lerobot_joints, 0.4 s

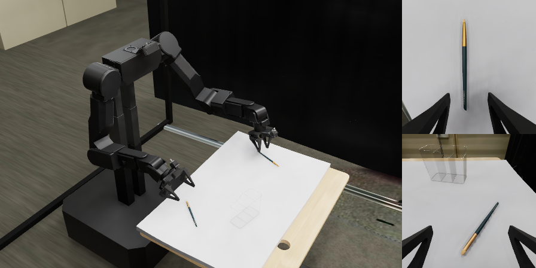R joints 3 5 -2 -105 -5 0 33, 560 -240 69, 93 -2 -36, -2 -100 0, 99. L joints 36 -17 -16 70 26 -11 -84, 669 231 50, 29 -11 -95, -35 -94 0, 48. Torso joints 120. Base. Camera 1350 -1280 1243, -47 68 -56, 83 56 0
{"right_j1.pos": 3.4, "right_j2.pos": 5.2, "right_j3.pos": -2.0, "right_j4.pos": -105.1, "right_j5.pos": -5.3, "right_j6.pos": -0.5, "right_j7.pos": 33.1, "right_grip.pos": 99, "left_j1.pos": 36.2, "left_j2.pos": -17.2, "left_j3.pos": -16.0, "left_j4.pos": 69.9, "left_j5.pos": 26.2, "left_j6.pos": -11.5, "left_j7.pos": -84.3, "left_grip.pos": 48, "t1.pos": 120.0, "forward.pos": 0.0, "left.pos": 0.0, "turn_left.pos": 0.0}

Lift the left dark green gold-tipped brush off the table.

{"right_j1.pos": 3.4, "right_j2.pos": 5.2, "right_j3.pos": -2.0, "right_j4.pos": -105.1, "right_j5.pos": -5.3, "right_j6.pos": -0.5, "right_j7.pos": 33.1, "right_grip.pos": 99, "left_j1.pos": 36.9, "left_j2.pos": -19.2, "left_j3.pos": -20.3, "left_j4.pos": 68.6, "left_j5.pos": 28.9, "left_j6.pos": -9.4, "left_j7.pos": -82.0, "left_grip.pos": 47, "t1.pos": 120.0, "forward.pos": -0.1, "left.pos": 0.0, "turn_left.pos": 0.0}
